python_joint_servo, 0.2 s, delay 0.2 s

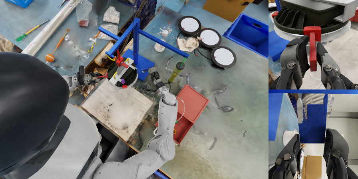R joints -31 -61 19 -48 -118 22 -41, 591 -72 154, 48 88 -4, 1 4 100, 39. L joints 110 -64 -87 -103 79 -34 27, 353 173 153, 72 -69 6, -69 -72 1, 10. Camera 190 -218 992, 25 18 -95, 58 -81 0
right.servo_j([-0.537, -1.062, 0.325, -0.836, -2.063, 0.390, -0.721])
right.gripper.move(0.039)
left.servo_j([1.922, -1.119, -1.526, -1.800, 1.387, -0.597, 0.466])
left.gripper.move(0.010)

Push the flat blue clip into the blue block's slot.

right.servo_j([-0.541, -1.050, 0.322, -0.869, -2.067, 0.385, -0.698])
right.gripper.move(0.000)
left.gripper.move(0.000)
